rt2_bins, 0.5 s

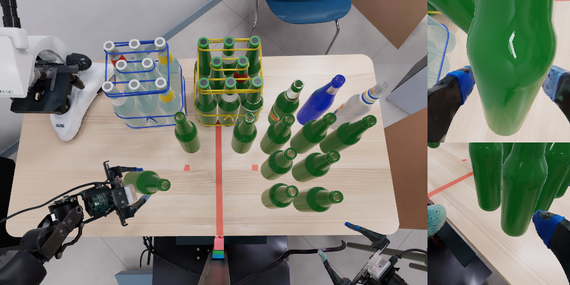R 86 -285 152, 70 66 -26, 69 -73 0, 92. L 234 198 137, 39 -68 -62, -92 -25 -31, 64. Camera 155 -4 873, 25 2 -97, -1 -100 -2

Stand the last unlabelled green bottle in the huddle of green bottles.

0 128 128 128 128 128 128 0 135 78 135 98 129 136 192
